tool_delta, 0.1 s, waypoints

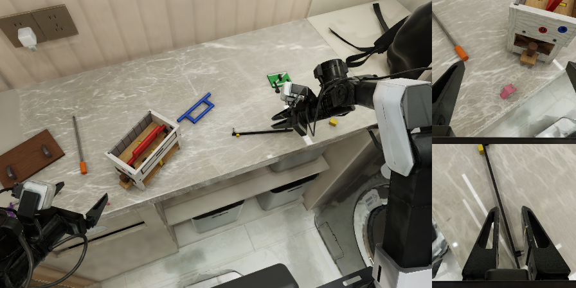R 164 626 450, -72 67 15, 19 -2 98, 23. L -281 554 217, 23 42 88, 97 0 -25, 100. Camera 675, 0 85 52, 100 0 0

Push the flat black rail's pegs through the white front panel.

R506493501492502506501 L486509530490500504501
